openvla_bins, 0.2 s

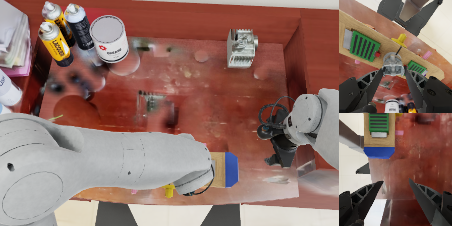R 265 96 857, -17 36 92, 5 -93 38, 70. L 1 140 855, -12 15 98, -89 42 -18, 50. Camera 972, 0 -38 -93

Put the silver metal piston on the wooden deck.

128 128 128 128 128 128 218 129 129 134 132 128 128 22
